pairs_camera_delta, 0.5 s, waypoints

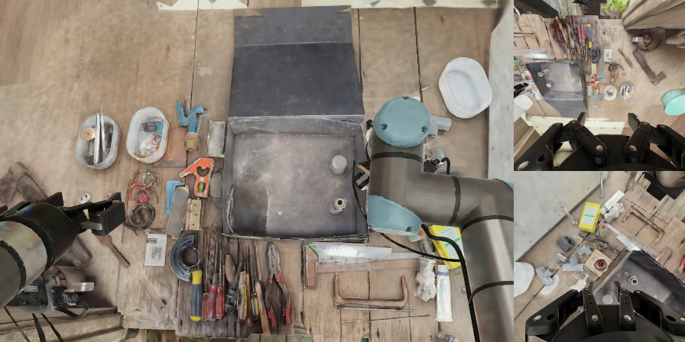R 258 5 881, 15 25 96, -77 64 -4, 46. L -254 42 624, 8 -27 96, -100 0 8, 87. Camera 1029, -9 -25 -97

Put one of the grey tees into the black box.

R: position x=+134 y=-10 z=+92 grip=+1
